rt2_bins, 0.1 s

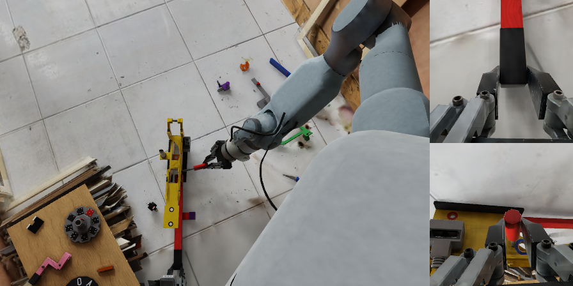R 326 -174 76, 38 43 -82, -74 67 0, 17. L 208 127 19, 38 -61 -70, -79 -61 11, 26. Camera 124 44 1181, 19 -26 -95, -80 -60 0

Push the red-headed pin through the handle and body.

0 128 128 128 128 128 128 255 128 128 128 128 128 128 255
